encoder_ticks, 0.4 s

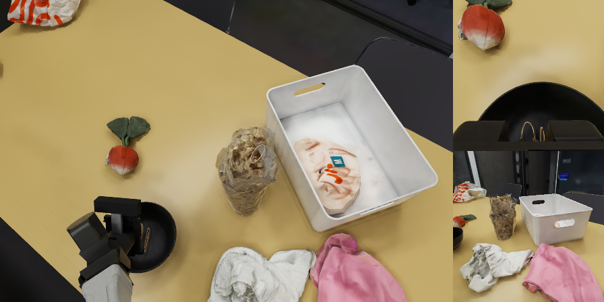R joints 65 92 48 -11 26 32, 196 300 46, 61 29 -73, 43 -90 0, 10. Camera 157 4 863, 39 24 -89, 51 -86 -1
2793,3095,2598,1922,2345,2409,10

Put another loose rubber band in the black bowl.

2796,3116,2601,1927,2340,2407,4
